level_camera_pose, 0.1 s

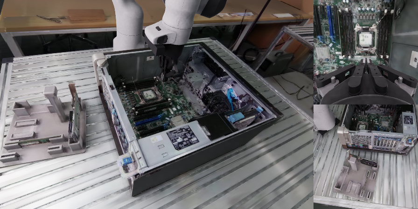R 87 383 471, 0 100 0, -41 0 91, 2. Camera 492, 11 75 65, 99 -15 0
R522596368500600500459500591002

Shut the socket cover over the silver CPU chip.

R516596365500600500458500591000
